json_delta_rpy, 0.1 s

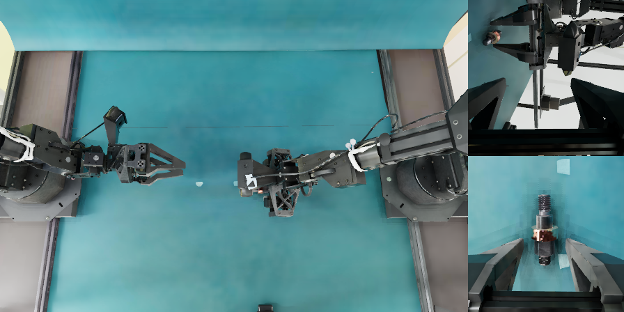R -21 -86 20, -1 29 -96, 100 0 -1, 41. L 1 118 149, 2 -98 -21, 0 -21 98, 64. Camera -161 5 808, 27 -1 -96, 0 -100 1

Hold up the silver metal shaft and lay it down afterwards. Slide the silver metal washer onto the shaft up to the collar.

{"right": {"position": {"x": 0.0, "y": 0.0, "z": 1.1}, "grip": 0.65}}
